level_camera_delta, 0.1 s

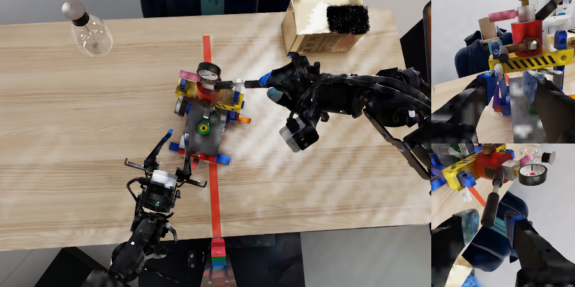R 92 487 209, -71 61 35, -53 -79 30, 25. L -70 593 152, 29 -16 94, 95 18 -26, 26. Camera 750, 1 98 22, 100 -1 0

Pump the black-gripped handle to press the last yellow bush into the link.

R505494497499500501501 L495502493500498500501
